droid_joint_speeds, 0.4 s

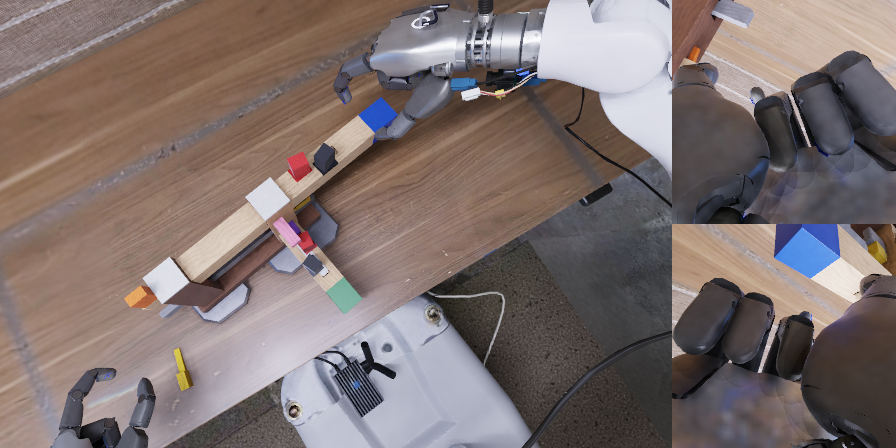R joints -35 -39 -6 -99 -21 16 54, 584 -174 241, -4 52 -85, -99 -11 -2, 55, tips -28 -131 240, -25 -193 239, -4 -138 138, 19 -142 130, 33 -145 124. L joints 99 41 -14 -140 0 29 10, 460 270 191, 50 -62 -61, 72 69 -12, 37, tips -50 144 230, -48 188 230, -18 138 131, 4 142 127, 22 144 123. Camera 386 2 768, 18 -11 -98, -54 -84 0

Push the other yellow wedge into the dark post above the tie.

[0.00, 0.00, 0.00, 0.00, 0.00, 0.00, 0.00, 0.39, 0.000, 0.000, 0.000, 0.000, 0.000, 0.000, 0.000, 0.000, 0.000, 0.000, 0.000, 0.000, 0.000, 0.000, 0.000, -0.11, -0.12, 0.53, 0.02, 0.25, 0.69, 0.40, 0.57, 0.000, 0.000, 0.000, 0.000, 0.000, 0.000, 0.000, 0.000, 0.000, 0.000, 0.000, 0.000, 0.000, 0.000, 0.000]
